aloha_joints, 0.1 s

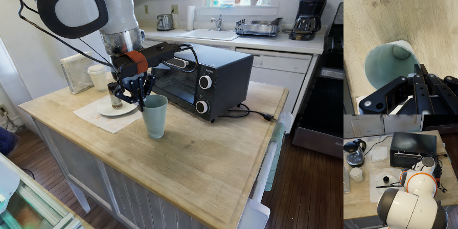R joints -9 -11 -25 -157 -5 154 -98, 361 -220 126, 12 -3 -99, -93 34 -13, 4. Camera 10 -557 395, 71 46 -53, 53 -85 -4
[-0.158, -0.190, -0.429, -2.740, -0.093, 2.683, -1.707, 0.04]

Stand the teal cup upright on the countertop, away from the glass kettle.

[-0.151, -0.150, -0.438, -2.749, -0.086, 2.746, -1.715, 0.00]
